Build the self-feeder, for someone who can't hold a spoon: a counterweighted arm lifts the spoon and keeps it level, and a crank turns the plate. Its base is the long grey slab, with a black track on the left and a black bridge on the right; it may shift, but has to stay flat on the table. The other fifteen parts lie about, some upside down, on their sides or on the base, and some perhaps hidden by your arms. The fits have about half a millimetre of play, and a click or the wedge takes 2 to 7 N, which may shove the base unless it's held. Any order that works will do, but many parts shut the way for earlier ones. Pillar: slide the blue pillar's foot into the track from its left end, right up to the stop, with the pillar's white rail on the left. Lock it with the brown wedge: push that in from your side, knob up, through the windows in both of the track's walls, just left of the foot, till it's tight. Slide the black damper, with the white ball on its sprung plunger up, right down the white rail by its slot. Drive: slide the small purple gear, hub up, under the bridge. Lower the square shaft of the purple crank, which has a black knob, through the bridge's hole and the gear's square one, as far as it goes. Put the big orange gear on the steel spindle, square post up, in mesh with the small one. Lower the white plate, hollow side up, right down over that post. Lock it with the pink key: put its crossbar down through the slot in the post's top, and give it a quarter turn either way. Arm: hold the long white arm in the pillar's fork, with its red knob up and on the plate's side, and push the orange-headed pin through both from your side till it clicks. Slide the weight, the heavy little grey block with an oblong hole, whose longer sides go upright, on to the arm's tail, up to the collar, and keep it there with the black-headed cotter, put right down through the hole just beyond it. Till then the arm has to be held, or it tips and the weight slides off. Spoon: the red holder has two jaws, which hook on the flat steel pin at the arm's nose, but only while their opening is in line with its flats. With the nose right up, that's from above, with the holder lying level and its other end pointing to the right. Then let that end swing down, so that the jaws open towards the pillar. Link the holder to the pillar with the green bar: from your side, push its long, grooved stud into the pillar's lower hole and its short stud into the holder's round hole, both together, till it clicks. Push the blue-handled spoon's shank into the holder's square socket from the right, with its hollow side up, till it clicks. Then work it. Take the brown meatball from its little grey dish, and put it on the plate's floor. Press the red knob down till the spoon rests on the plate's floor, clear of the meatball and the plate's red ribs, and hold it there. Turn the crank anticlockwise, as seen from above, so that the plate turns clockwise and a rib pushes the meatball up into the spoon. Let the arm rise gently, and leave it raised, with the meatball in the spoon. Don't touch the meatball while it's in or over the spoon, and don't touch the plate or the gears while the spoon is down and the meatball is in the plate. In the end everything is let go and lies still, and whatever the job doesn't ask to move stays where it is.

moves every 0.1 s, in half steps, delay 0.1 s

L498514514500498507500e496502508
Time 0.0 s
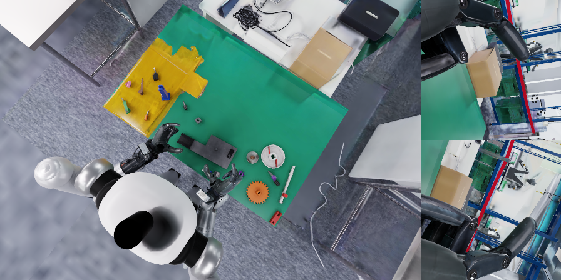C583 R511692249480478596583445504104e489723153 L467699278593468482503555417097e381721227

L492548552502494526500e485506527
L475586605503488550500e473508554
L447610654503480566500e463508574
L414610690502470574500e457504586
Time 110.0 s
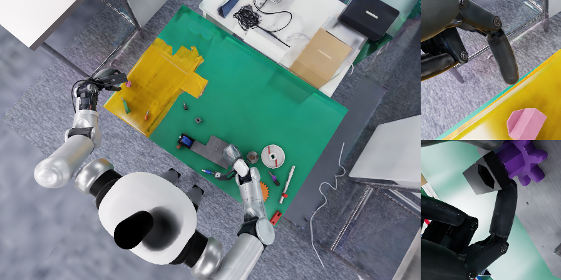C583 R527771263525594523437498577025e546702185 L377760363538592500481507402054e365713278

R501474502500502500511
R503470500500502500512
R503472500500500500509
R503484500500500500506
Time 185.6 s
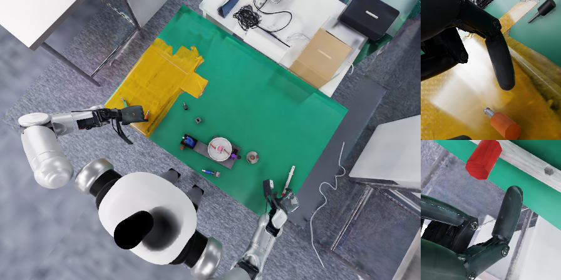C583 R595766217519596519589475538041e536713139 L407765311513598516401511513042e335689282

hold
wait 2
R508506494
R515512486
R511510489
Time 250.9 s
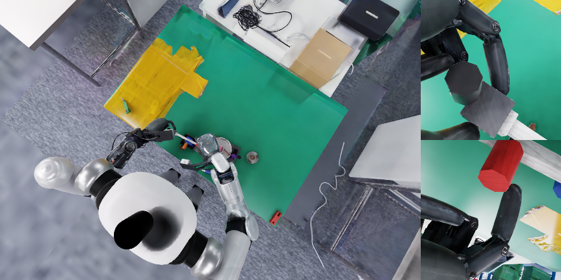C583 R486740275480595526471469591036e533710186 L454745291565573479458511410025e375721229

R492494493
R494494495
R494494495
R494494495
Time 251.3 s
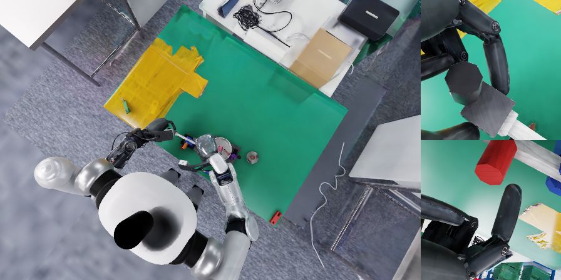C583 R484739274480595526471469591036e533711185 L454745291565573479458511410025e375721229

R496494495
R496494495
R496494495
R498498497
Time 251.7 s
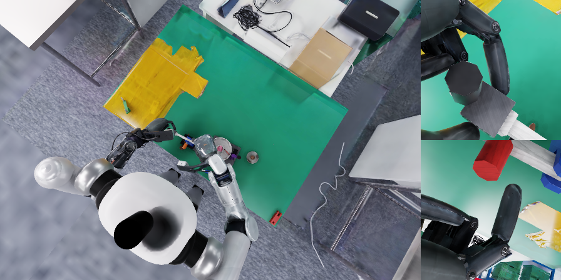C583 R483737273480595526471469591036e533711185 L454745291565573479458511410025e375721229

R498498497
R498496497
R496494495
R496494495
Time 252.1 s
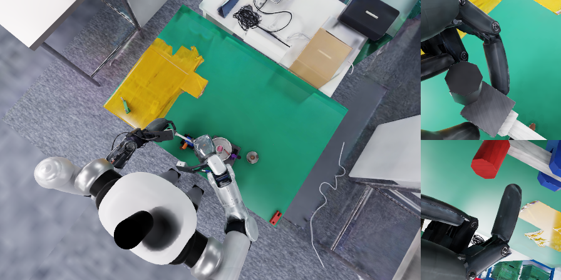C583 R482736272480595526471469591036e533711185 L454745291565573479458511410025e375721229

R496496495
R498496497
R498494497
R498496497
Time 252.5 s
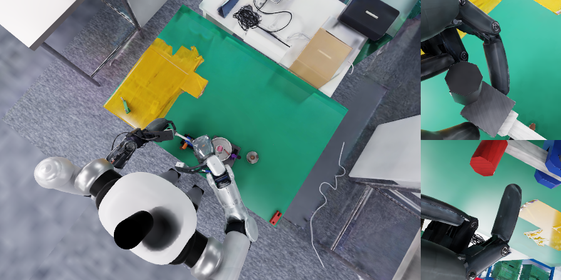C583 R481735272480595526471469591036e533711185 L454745291565573479458511410025e375721229

hold
hold
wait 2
R501496502501504504500e495506494
R505484504505514514500e485516481
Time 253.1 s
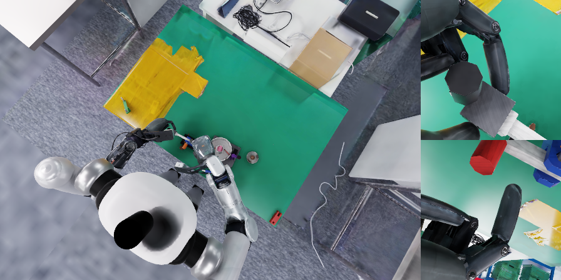C583 R481735271480594526472469591036e532712184 L454745291565573479458511410025e375721229

R513470507509528525500e472528464
R531462504511542537500e459538446
R557462499512552541500e446542430
R587472486509562541500e439540418
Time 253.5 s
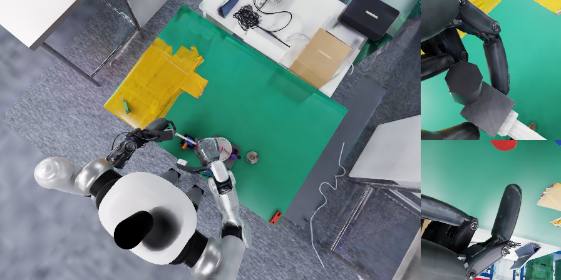C583 R487728273470587538500460592036e526717175 L454745291565573479458511410025e375721229

R612488469505568539500e435532412
R625504449501570534500e435524409
R627518433498568530500e439514413
R614524425496558521500e446506423
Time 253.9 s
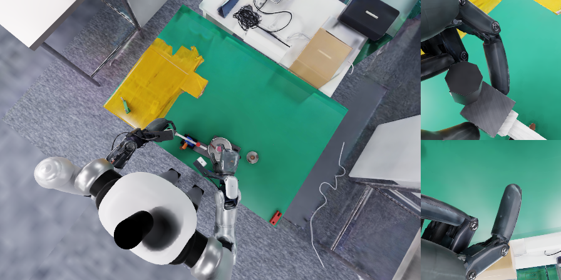C583 R510726266472578556552463577036e514723159 L454745291565573479458511410025e375721229

R589524432495544514500e458500442
R553514454496528508500e473498465
R521506481498512504500e487500487
R503500498
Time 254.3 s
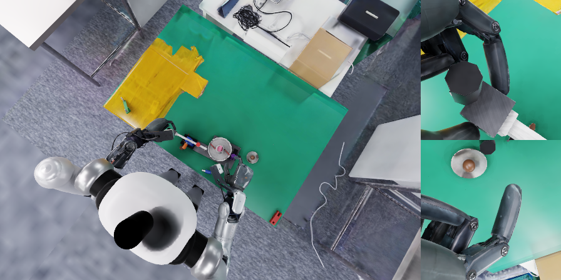C583 R526730255481578560574471561036e507724148 L454745291565573479458511410025e375721229

hold
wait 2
R512504496500504500500e499500498
R545516486498516504500e493500498
R590534469495532506500e486500495 L500500500500500500504
